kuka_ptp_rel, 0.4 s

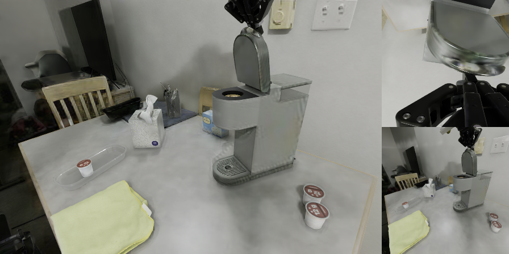R joints -13 19 -1 -91 -1 144 1, 768 -196 423, 53 -16 -84, 27 96 -1, 0. Camera 269 -427 446, 64 61 -46, 66 -75 -6

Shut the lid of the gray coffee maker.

PTP_REL {A1 0.55, A2 -4.65, A3 0.18, A4 -8.61, A5 0.08, A6 1.57, A7 -0.15}
